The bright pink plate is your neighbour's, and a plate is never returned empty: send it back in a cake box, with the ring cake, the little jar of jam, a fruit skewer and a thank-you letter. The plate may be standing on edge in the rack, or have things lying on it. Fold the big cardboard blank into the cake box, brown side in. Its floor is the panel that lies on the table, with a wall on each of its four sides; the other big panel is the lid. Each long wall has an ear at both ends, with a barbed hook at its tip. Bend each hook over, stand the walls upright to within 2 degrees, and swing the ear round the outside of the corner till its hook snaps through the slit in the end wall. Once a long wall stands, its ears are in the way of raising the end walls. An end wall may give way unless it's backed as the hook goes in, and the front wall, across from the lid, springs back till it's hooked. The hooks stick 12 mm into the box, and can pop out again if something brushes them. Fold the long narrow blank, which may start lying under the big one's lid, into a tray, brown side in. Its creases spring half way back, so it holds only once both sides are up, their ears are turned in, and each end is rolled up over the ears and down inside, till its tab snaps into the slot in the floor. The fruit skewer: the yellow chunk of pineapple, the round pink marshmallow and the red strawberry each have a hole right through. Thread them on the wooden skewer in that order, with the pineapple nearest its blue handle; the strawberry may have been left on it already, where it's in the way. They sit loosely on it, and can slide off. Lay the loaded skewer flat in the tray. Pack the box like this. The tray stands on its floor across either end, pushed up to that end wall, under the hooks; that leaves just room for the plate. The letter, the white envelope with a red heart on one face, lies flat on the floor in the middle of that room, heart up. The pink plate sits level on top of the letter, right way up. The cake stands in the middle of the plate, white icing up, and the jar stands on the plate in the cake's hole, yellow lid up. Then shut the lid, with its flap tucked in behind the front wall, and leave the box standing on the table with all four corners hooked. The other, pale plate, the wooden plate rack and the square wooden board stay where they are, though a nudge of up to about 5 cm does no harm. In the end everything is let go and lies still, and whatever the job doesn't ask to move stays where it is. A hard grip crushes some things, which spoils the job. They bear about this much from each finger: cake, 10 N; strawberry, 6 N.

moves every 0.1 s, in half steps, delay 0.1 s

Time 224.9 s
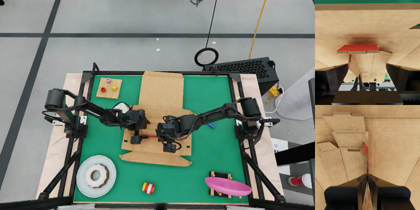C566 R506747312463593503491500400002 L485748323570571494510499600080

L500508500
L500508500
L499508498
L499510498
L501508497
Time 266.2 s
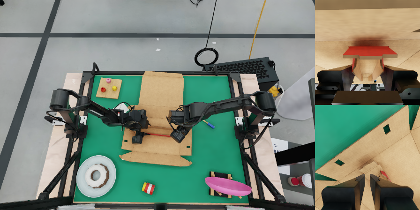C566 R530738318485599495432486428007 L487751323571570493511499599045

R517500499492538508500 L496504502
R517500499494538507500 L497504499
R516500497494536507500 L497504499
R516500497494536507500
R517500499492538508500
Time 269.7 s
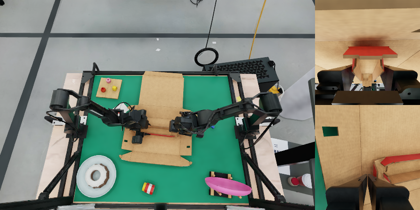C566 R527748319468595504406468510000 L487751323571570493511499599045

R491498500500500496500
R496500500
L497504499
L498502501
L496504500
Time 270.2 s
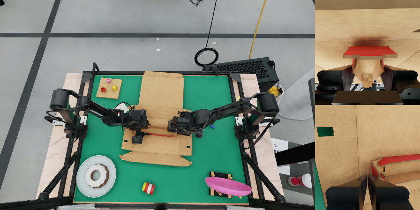C566 R526747319470595504405470510000 L487751323571570493511499599045

L497504499
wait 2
L497504499
R496500502
R494498501
R489498500 L498504501
R489498500 L496504500
R492498501
R490498502
R489500500 L498504501
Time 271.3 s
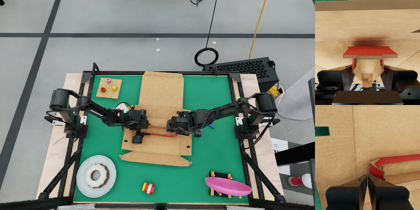C566 R524748319471596504405471510000 L487751323571570493511499599045

R500500500 L498504501
R500500500
hold
hold
L497504499
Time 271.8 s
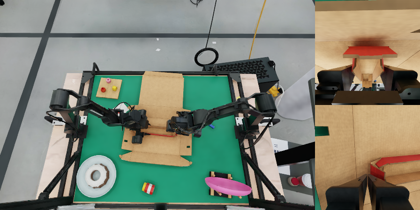C566 R524748319471596504405470510000 L487751323571571493511499599045

R496496500
R494494501
R491492500
R493492499
R489490500
R487490501
R500500500500500500500
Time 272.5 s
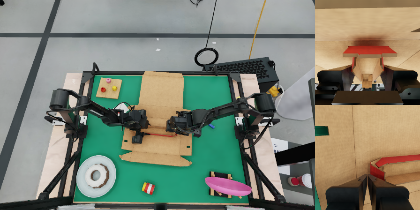C566 R524747319473596504404472510000 L487751323571571493511499599045

R500500500
hold
R496496500
R496496500
R504496498
R513498499
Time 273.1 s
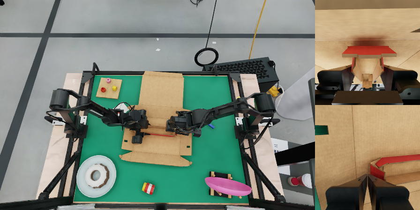C566 R524747319472596504405472510000 L487751323570571493511499599045

R510464498500500496500
R506430499498500490500
R496440502499500492500
R490470502499500494500
R481494502
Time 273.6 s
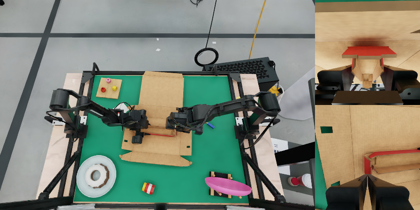C566 R523736319474597503404474510000 L487751323570571493510499599045

R477500502499500494500
R472504501499500494500
R473502503
R479502503498500496500
R483510501
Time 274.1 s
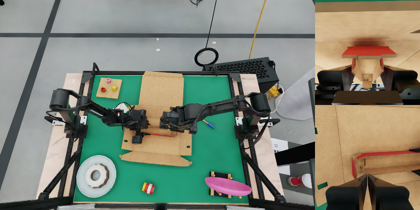C566 R516736320477597503403477511000 L487751323570571493510499599045

R485516500499500494500
R492526501
R498530501
R503534501499500494500
R502534499499500494500
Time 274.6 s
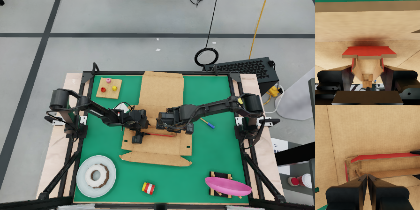C566 R514742320480598503403480511000 L487751323570571493510499599045

R502534499
R504526498498500496500
R514514498498500490500
R525506498499500483500
R530504498498500481500
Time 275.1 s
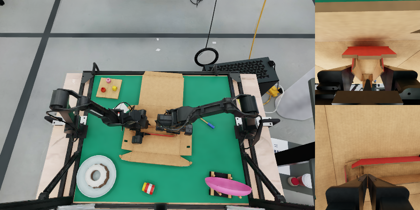C566 R515746320486599501402486511000 L487751323570571493510499599045

R529504496498500481500
R527504497498500481500
R529502496498500481500
R525506498500500489500
R521510497
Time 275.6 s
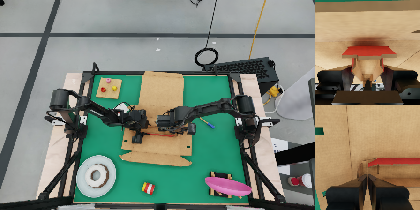C566 R522746319500600500401500511000 L487751323570571493510499599045

R519512498
R519510498
R519504498
R519498498
R519496498
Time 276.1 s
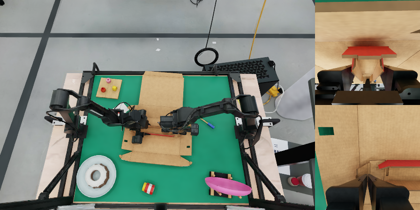C566 R526747319499600500401499510000 L487751323570571493510499599045

R519496498
R519494498
R519490498
R519490498
R519492498
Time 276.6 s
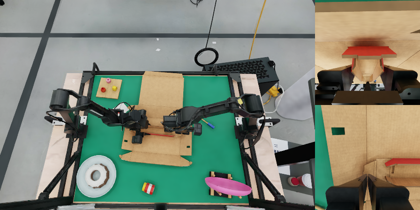C566 R529745318499600500401499510000 L487751323570571493510499599045

R517488499
R515482500
R515480500
R513480501
R509488500
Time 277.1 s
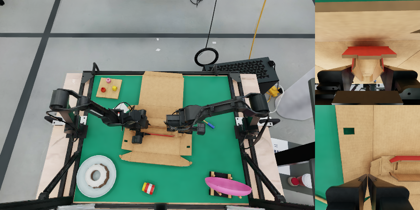C566 R532740318499600500401499510000 L487751323570571493510499599045

R504498500
hold
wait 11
R496498500500484500500
R493498499499470498500
R487498501500462500500
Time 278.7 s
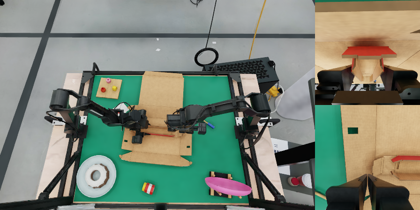C566 R532740318500600500400500501000 L487751323570571493510499599045

R487498501500460500500
R489498500500462500514
R489496500500462500508
R487496501501462502509
R489496500501462502500
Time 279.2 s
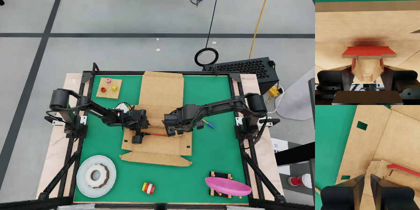C566 R529739318500600500405500469008 L487751323570571493510499599045

R489498500500462500509
R487498499500462500507
R488498499500462500511
R489496500500462500508
R489496500500460500511
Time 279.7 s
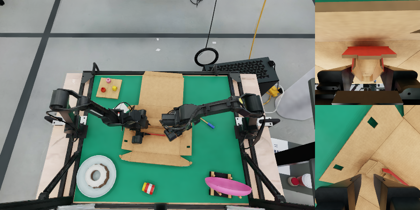C566 R527739318500600500420500439023 L487751323570571493510499599045

R489498500500460500507
R489500500500462500510
R487500501501462502507
R487502501501462502511
R489502500500462500507
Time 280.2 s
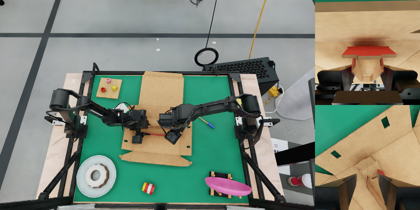C566 R524739318500600499445499416039 L487751323570571493510499599045

R489504500502462499510
R491504500502462499507
R492506501500462500507
R494506501500462500500
R494512501500470500500
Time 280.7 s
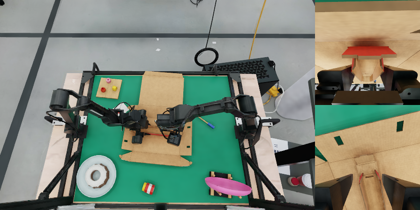C566 R522741318501600499475499403051 L487751323570571493510499599045

R494514501501478502500
R492514501501482502500
R496512500500486500500
R497512499500492500500
R498510501
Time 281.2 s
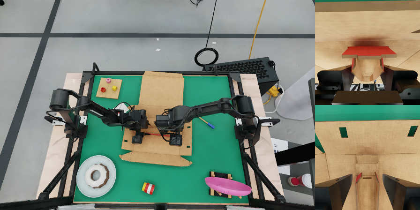C566 R521744318500600499489499401051 L487751323570571493510499599045

R498508501
R500508500
R500508500
R500510500
R500506500500500500489
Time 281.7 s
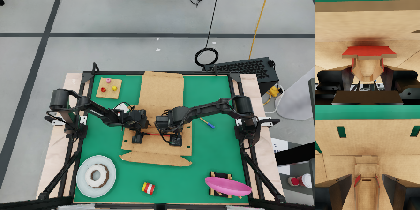C566 R521746318500600499489499401051 L487751323570571493510499599045

R500502500500500500489
R500498500500500500492
hold
hold
hold
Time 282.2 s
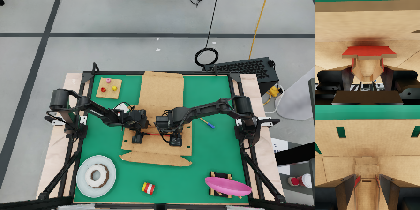C566 R521747318501600499489499401040 L487751323570571493510499599045

hold
R498500501500500500489
R500500500500500500489
R500500500498500501493
hold
hold
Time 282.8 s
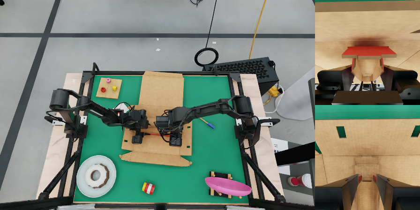C566 R521747318500600499489499401029 L487751323570571493510499599045

hold
R498500501500500500491
R498500501500500500491
R494500501500500500486
R494500501500500500490
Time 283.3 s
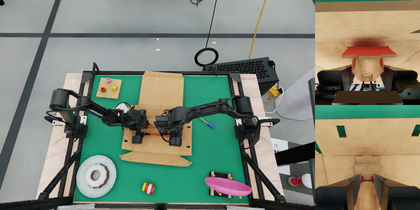C566 R521747318500600499489499401018 L487751323570571493510499599045

R491498500500500500491
R491498500
R492500501
R492500501
R492500501
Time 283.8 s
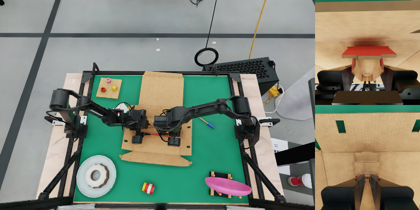C566 R519747319501600499489499401008 L487751323570571493510499599045

R494500501
R494498501
R492498501
R492498501
hold
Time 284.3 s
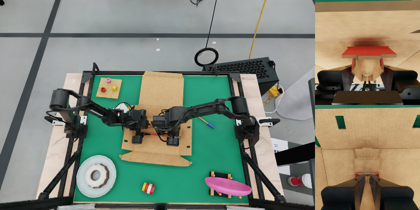C566 R518747319501600499489499401008 L487751323570571493510499599045

hold
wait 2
R506500499
R512502497
R516502497
R514500498
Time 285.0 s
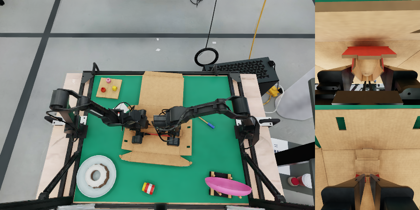C566 R519747319500600499489499401008 L487751323570571493510499599045

R513500499
R511500500
R511500500
R511500500
R511500500
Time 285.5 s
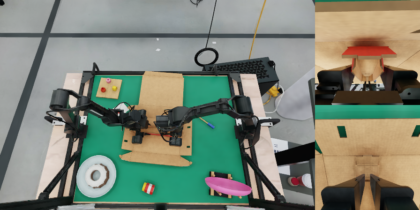C566 R522746318500600499490499401008 L487751323570571493510499599045

R510502498
R508502499500500500540
R504500498500500500540
R500500500500500500537
R500500500500500500518
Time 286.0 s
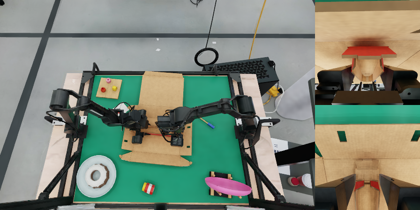C566 R523746318500600499490499401050 L487751323570571493510499599045

R503500501500500500507
hold
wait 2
R498504501
R497506499
R500510500
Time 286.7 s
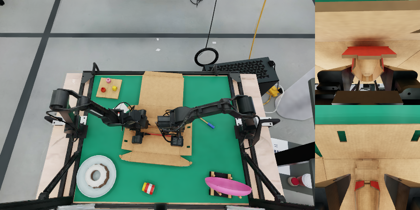C566 R523747318500600499490499401057 L487751323570571493510499599045

R500510500
R500510500
R501510502
R500508500
R502504499
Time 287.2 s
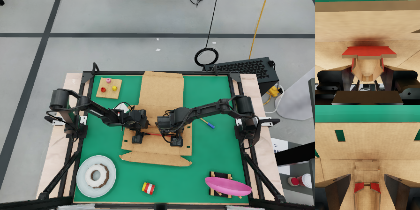C566 R522749318500600499490499401057 L487751323570571493510499599045

hold
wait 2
R503506501
R500508500
R500510500
R500508500
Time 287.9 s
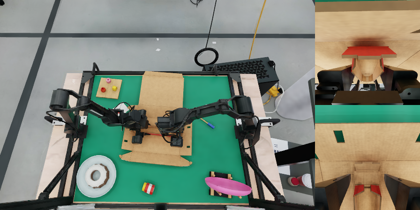C566 R523750318500600499490499401057 L487751323570571493510499599045

R500508500
R500510500
R500510500
R500510500
R500500500
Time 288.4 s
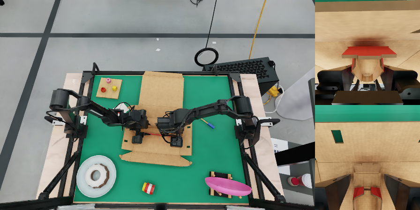C566 R523752318500600499490499401057 L487751323570571493510499599045

R500500500
R500502500
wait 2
R504502500
R507502501
R506502499500500500485
R504500500500500500485
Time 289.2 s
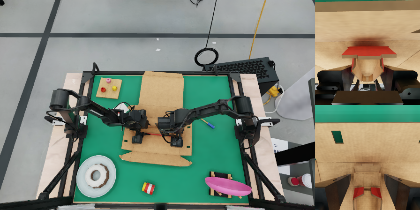C566 R523752318499600499490499401052 L487751323570571493510499599045

R502500499500500500490
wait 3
R500494500
R498488501501500497500
R494484501
R489480500
